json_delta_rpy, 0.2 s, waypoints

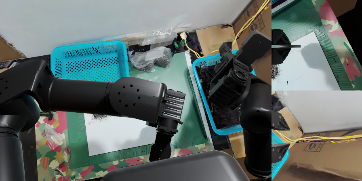R 395 -361 153, 63 -51 -59, -67 -74 -7, 31. L 220 -87 82, 8 -14 -99, 43 90 -9, 5. Camera 152 17 773, 26 -5 -97, -19 -98 0

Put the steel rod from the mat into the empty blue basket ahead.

{"right": {"position": {"x": 0.1, "y": 0.0, "z": 0.0}, "rotation": {"roll": 0.0, "pitch": 0.0, "yaw": -0.1}, "grip": 0.30}, "left": {"position": {"x": 19.0, "y": 16.3, "z": 16.4}, "rotation": {"roll": -0.1, "pitch": -0.4, "yaw": 0.4}, "grip": 0.00}}
